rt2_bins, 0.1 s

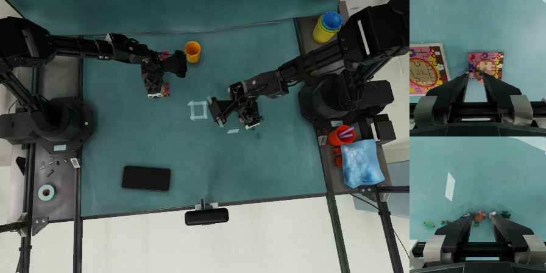R -12 -155 14, 0 1 -100, 95 30 0, 27. L 128 137 16, 0 0 -100, -100 -1 0, 23. Camera -271 -8 861, 21 -1 -98, -10 -100 -1

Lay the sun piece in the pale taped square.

0 128 128 128 128 128 128 149 128 129 128 128 128 129 184
